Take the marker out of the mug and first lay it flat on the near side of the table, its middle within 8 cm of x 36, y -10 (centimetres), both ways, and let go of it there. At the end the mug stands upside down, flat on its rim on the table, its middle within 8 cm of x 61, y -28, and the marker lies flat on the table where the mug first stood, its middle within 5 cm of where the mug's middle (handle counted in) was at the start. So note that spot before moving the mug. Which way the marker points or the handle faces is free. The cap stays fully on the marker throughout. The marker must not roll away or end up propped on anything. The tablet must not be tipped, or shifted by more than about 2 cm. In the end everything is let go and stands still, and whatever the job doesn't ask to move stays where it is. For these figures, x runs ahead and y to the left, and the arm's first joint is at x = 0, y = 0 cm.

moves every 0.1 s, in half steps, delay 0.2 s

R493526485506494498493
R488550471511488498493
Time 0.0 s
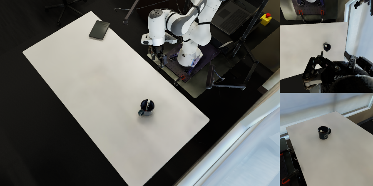C563 R530790444509597476558475422088e613720537

R480566459516486497494
R485538471509492498500
R489532478509490498493
R488542474511488498493
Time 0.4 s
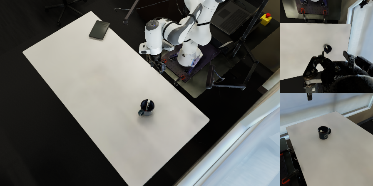C563 R528800439513598485563480425080e607718530

R483564462516486497493
R482544468509490498500
R486532475509490498493
R489538475511488498493
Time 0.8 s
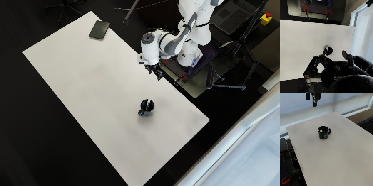C563 R525812432516599495569485429073e596717519

R484562463516486497494
R484546469509492498500
R485534476507492499493
R489536475511488498493
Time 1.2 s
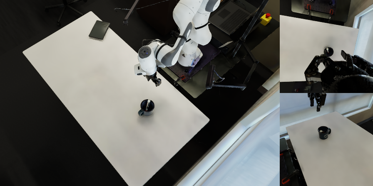C563 R522822426518598504574489434066e587719509

R486562462516486497493
R484546469510490496500
R486534478509490498493
R487538479511486498493
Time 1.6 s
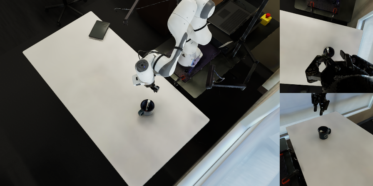C563 R520831421519597513579492439059e580722499

R485564465517486496494
R486548472510492496500
R487534479510490496493
R490536482511486498493
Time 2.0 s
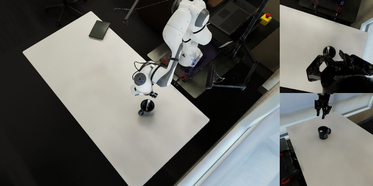C563 R518843415521595523584495446052e571729488

R489560472516486497493
R487550476511492498500
R490524488509492498492
R495514494507492499492
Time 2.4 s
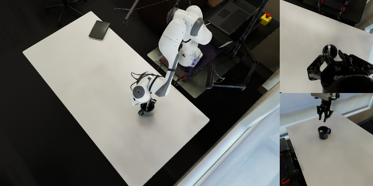C563 R516853412520592533588498453044e566737479

R498530491509492498494
R495532491507494499500
R493516492504494499500
R496508495504494499500
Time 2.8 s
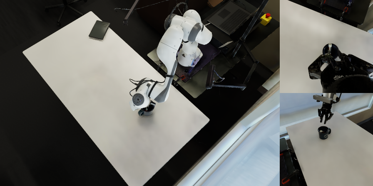C563 R515857410519590539591499458036e563742474

R497512497504496499500
R496516495504496499500
R496514495504496499500
R499510496
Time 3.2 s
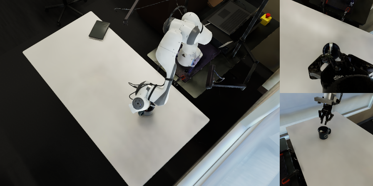C563 R514859410518589541592499461036e562745471

R499504496
hold
hold
hold
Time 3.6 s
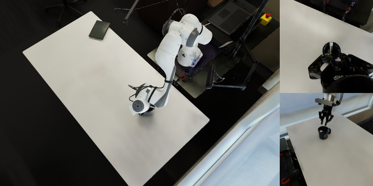C563 R514861409518588543593499462036e561747470

hold
R502524509
R505550515
R506570519501502502500
R504566517
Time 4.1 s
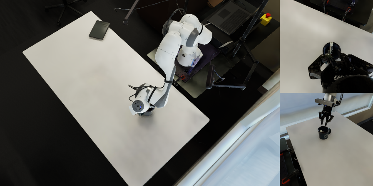C563 R515865411518588544593499462036e560748469

R503548513
R502538511498502501500
R502528509
R502522506500502500500
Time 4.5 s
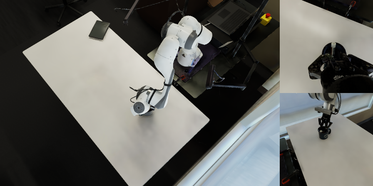C563 R516877414518588544592500461036e559750468

R503514503
R500510500
R499504498498502501464
R500502500500502500464
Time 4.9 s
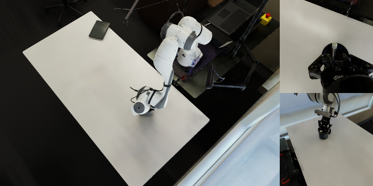C563 R516880415519588544592500460036e558751467

R502502499499500498466
R502500499499500498476
R502502499499500498482
R502502499500500500482
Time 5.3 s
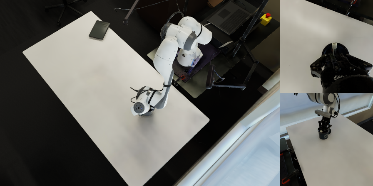C563 R516880415519588544592500460018e558751467

R502502499500500500482
R502502499
R500502500
hold
R500500500
R504478507
R507456515
R512418529
R517400538
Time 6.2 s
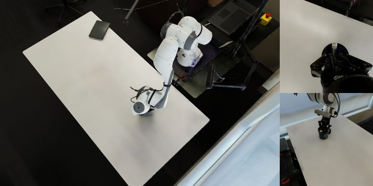C563 R517876416519588544592500460018e560748470

R520396541
R520402538
R514446522
R507486508
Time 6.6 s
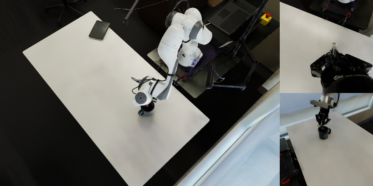C563 R520856424519588544592501460018e565737478

R502512499
R499506498
R499494498
R500494500
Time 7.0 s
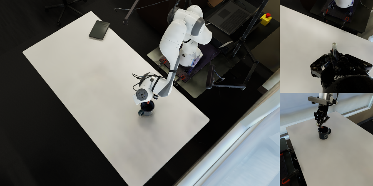C563 R520854425519588544592500460018e567735480

hold
hold
R495500528489496502490
R486502557480490504490
R485502580473488505490
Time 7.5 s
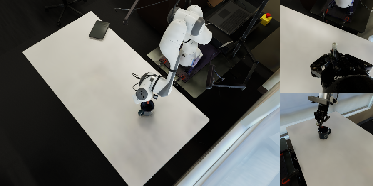C563 R520854425518589543592500461018e569732484

R486508576474488504490
R487516564473488505490
R488518556477488504490
R489522557476488505490
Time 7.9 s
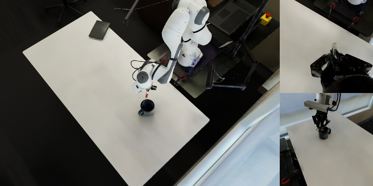C563 R516856440512596527595496470018e575725496

R491528553473486505490
R491528545476490505490
R493534541476490505490
R492542533473486505490
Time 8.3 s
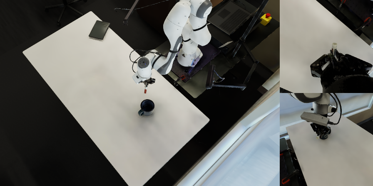C563 R514860450508599513597495478018e579721504

R492540533477490504490
R492542536477490504490
R491544526473486505490
R492546531476490505490
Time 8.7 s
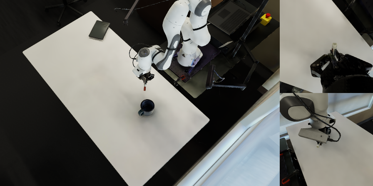C563 R512868458504600495599495488018e578721507

R492546536481492506490
R491544526480490504490
R490546535480490504490
R486550536484492503490
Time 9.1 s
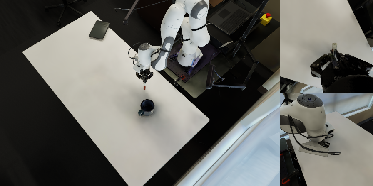C563 R511878465502598480600497496018e572723505

R488540523487494503490
R491536521490496504490
R494528518493498504490
R494524511
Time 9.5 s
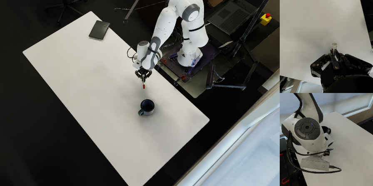C563 R509886471502596471600498501018e563727504

R497520505498498501490
R497518505
R495514507
R495514507498500501490
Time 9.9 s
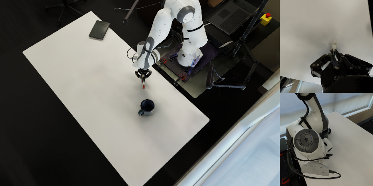C563 R508891473501595469600499502018e557730504

R498514504
R498516507
R497512505498500501490
R498506501
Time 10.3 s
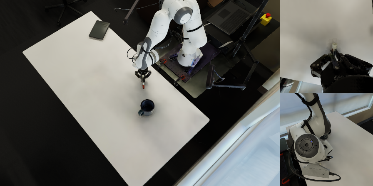C563 R508894475501595468600499502018e555732504

hold
hold
hold
hold
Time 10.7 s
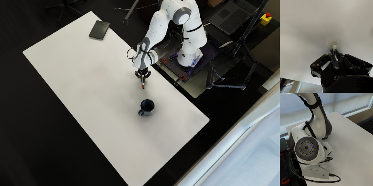C563 R508895475501594467600500502018e553733504

hold
R498498501500500500522
R500498500500500500522
R501500502500500500522
R501500502500500500513
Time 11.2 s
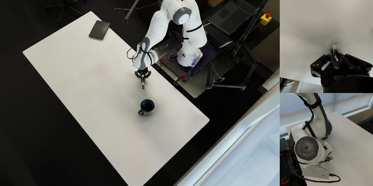C563 R508895475501594467600500502022e553733504

hold
hold
hold
hold
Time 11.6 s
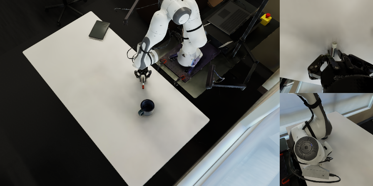C563 R508895475501594467600500502040e555732504

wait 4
R499466487503504497505
R496432474506508498505
R498418449509512495506
R504454462507510496500
R497474463510512494500
R491484481507512496500
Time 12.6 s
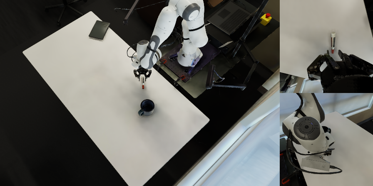C563 R507881466500596471600498495046e566726504

R492466451509514495500
R500474460509512495500
R494468450513516494500
R494474466509514495500
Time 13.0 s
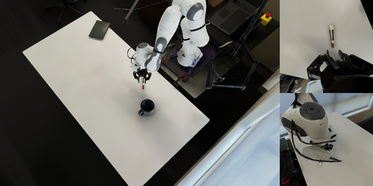C563 R506877459500597477599496486046e570724503

R495470454509514495500
R495470451510518494500
R490466440513518494500
R493478461510512496500
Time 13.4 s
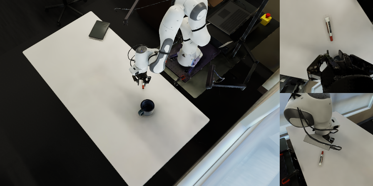C563 R504871450501598483596494473046e573723502

R492486467510514496506
R492488454513518494506
R492478433515518493505
R488484434515520493500
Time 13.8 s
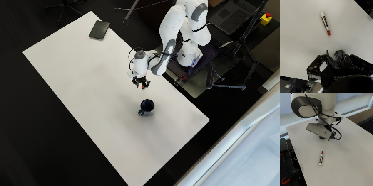C563 R503866440503599489592493462053e573724499

R484494442516524494500
R488498444515520495500
R490500437515520495500
R487500440516522494500
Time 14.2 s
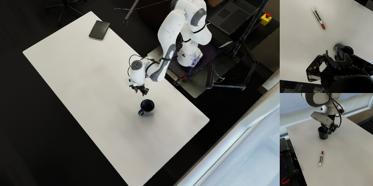C563 R502863426507600498585493448053e570728491

R487504442516518494500
R487504440515520493500
R487504445513522494500
R488500444513518494500
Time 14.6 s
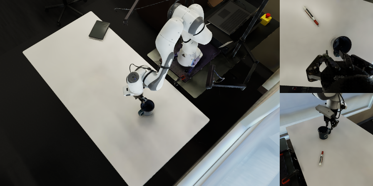C563 R501864414512599506576495435053e566735482

R494502466509510498500
R493502477507508499500
R494502481507510499500
R494502471509510498500
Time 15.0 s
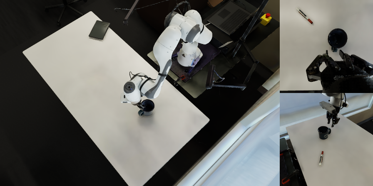C563 R499864406515598510569497428053e562742475

R496504474506508498500
R494502484504506499500
R495500488504506499500
R497502487506506498500
